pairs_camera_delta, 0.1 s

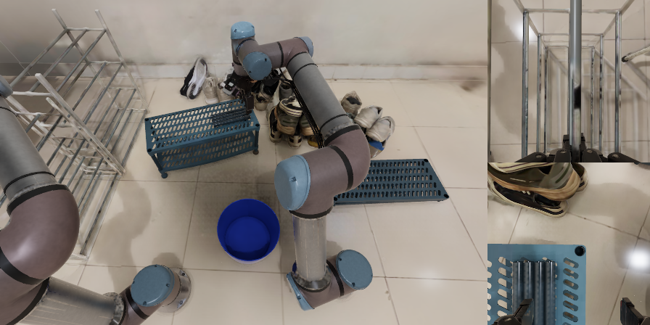R 6 -238 951, 3 55 83, 29 79 -54, 87. L -753 -5 715, 2 56 83, -100 -5 5, 8. Camera 1000, -2 -56 -83

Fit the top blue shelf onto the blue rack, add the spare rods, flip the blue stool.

R: position x=+0 y=+0 z=+0 grip=+1 | L: position x=+7 y=+12 z=-4 rotation rx=+0.0 ry=-0.8 rz=-1.3 grip=-8
